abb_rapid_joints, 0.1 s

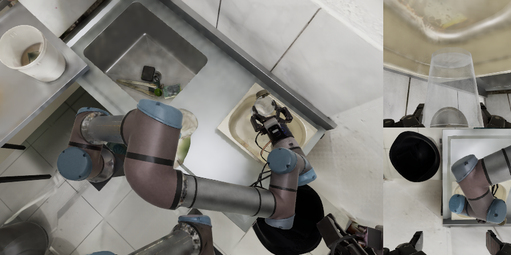R joints 46 -120 91 -80 -71 -40, 374 -345 1410, 45 1 -89, 0 100 1, 88. L joints 31 -44 63 -62 -35 -141, 627 -75 1052, 50 78 -38, -84 54 0, 74. Camera 264 -24 1893, 13 12 -98, 66 -75 0
T_ROB_R: MoveAbsJ [45.9,-120.3,91.2,-79.9,-71.0,-40.4], vmax, fine, tool0;
T_ROB_R: g_MoveTo 87.6;
T_ROB_L: MoveAbsJ [30.6,-44.5,63.5,-62.2,-34.6,-141.4], vmax, fine, tool0;
T_ROB_L: g_MoveTo 73.8;

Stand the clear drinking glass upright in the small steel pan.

T_ROB_L: MoveAbsJ [30.3,-39.6,64.7,-67.6,-34.4,-142.1], vmax, fine, tool0;
T_ROB_L: g_MoveTo 33.3;
